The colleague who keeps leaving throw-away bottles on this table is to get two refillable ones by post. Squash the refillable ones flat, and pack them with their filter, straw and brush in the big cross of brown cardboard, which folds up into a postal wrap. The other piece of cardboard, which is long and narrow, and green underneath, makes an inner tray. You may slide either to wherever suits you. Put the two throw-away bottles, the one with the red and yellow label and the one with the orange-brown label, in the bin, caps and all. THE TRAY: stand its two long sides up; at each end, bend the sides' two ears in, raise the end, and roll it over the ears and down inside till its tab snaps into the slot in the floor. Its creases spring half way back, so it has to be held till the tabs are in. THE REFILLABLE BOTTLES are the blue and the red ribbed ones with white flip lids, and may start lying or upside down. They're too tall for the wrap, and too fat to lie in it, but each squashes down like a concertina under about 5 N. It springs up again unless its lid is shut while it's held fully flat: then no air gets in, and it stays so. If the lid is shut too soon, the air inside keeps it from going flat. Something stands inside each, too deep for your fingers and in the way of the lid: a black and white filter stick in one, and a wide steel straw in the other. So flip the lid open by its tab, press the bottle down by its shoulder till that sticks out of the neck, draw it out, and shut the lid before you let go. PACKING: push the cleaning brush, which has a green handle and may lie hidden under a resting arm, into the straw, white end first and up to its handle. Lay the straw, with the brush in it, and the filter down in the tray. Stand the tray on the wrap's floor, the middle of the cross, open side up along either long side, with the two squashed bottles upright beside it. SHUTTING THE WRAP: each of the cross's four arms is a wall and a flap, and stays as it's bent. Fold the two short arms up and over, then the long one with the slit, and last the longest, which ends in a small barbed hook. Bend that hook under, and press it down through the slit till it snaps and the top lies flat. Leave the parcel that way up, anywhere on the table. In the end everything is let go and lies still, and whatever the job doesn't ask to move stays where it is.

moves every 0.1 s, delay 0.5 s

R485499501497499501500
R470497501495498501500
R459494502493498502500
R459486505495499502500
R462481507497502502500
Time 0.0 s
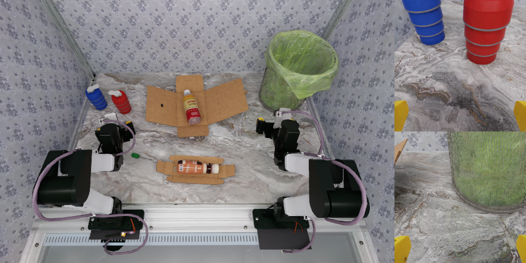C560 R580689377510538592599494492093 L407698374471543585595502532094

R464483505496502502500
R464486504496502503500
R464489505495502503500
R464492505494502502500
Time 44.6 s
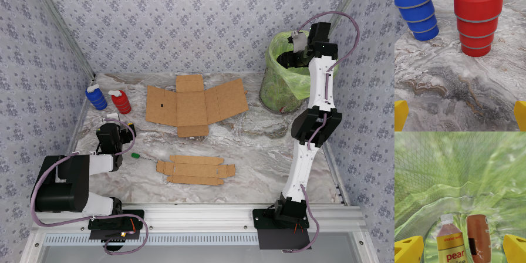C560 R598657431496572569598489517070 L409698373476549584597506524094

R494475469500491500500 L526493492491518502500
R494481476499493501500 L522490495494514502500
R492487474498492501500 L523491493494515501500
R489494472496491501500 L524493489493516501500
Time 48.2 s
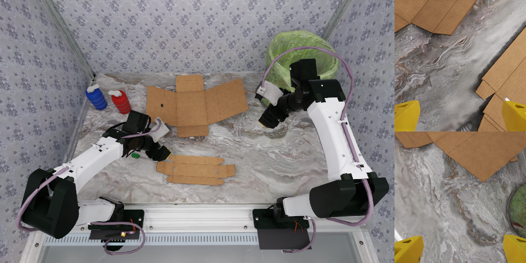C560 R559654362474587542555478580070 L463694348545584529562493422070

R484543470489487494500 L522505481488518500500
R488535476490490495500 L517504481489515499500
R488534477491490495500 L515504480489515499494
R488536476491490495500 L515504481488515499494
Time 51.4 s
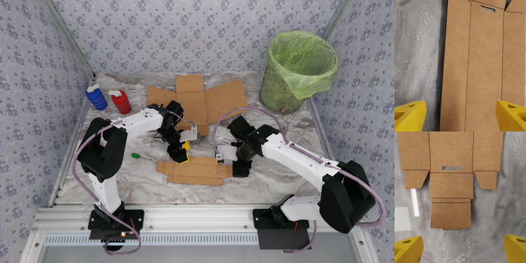C560 R534698329482598505504495600070 L487702341549582470502465406061

R502501497
R502500498
hold
hold
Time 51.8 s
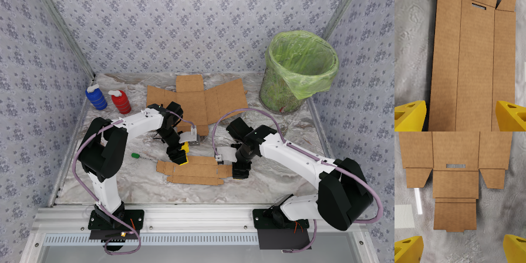C560 R534698328483598504504496600070 L486702339548581467502462408061

hold
hold
R498509500
R496517499
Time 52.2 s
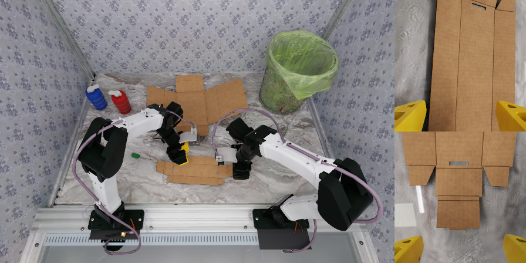C560 R535698328484599503504498600070 L486702339548581467502462408061

R494522500
R491519504502500502500
R489512509504501504500
R489509510505501504500
R489508510504501504500
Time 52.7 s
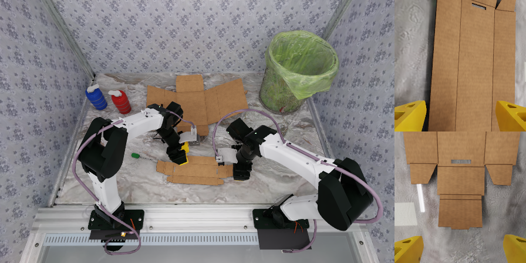C560 R536701326485599501504500600070 L486702339548581467502462408061

R490509508504500504500
R490509508503500504500
R490508507503500504500
R490507507503500503500
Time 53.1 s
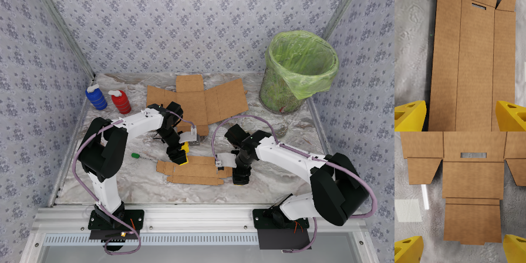C560 R536706325486599499505501600070 L486702339548581467502462408061

R490504507503500503500
R491502507504500504500
R492500507503500503481
R492500506503500503481
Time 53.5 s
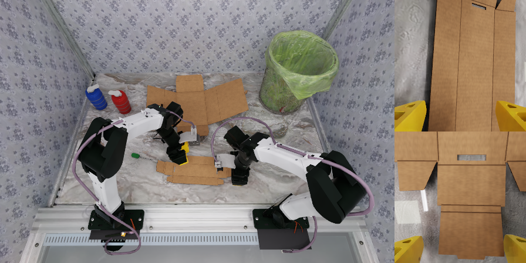C560 R535709325486599499505502600070 L486702339548581467502462408061

R492499506503500503490
R492499506503500503500
R494499506503500503500
R496499504
